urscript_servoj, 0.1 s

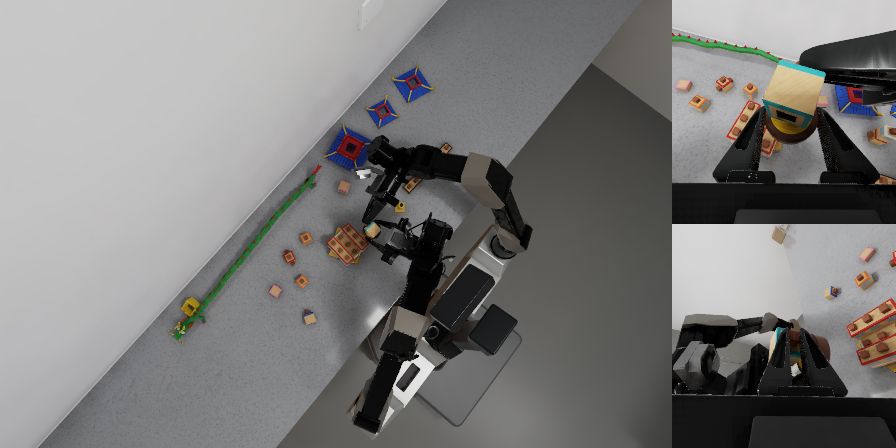R joints 18 117 -100 32 71 8, 361 -53 269, -16 97 -19, 46 -10 -88, 13. L joints -71 135 -130 52 69 -68, 329 -47 231, 90 19 -39, 25 -96 10, 52. Camera 294 142 1303, 11 -12 -99, -75 -67 0
servoj([0.3157, 2.0444, -1.7528, 0.5573, 1.2466, 0.1405]) # right
rq_move(222) # right
servoj([-1.2375, 2.3537, -2.2681, 0.9161, 1.2069, -1.1901]) # left
rq_move(123) # left

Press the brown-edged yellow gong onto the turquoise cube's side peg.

servoj([0.3233, 2.0373, -1.7290, 0.5361, 1.2395, 0.1553]) # right
rq_move(255) # right
servoj([-1.2333, 2.3424, -2.2316, 0.8993, 1.2029, -1.1886]) # left
rq_move(228) # left
